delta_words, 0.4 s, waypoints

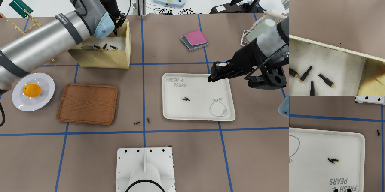R 261 418 200, -26 97 -1, -97 -26 -1, 17. L -148 490 500, 0 100 0, 98 0 20, 5. Camera 648, 0 95 30, 100 0 0

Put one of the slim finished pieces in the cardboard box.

R right 0 tipaway 0 open 1 L left 1 down 1 away 4 tipaway 0 close 5
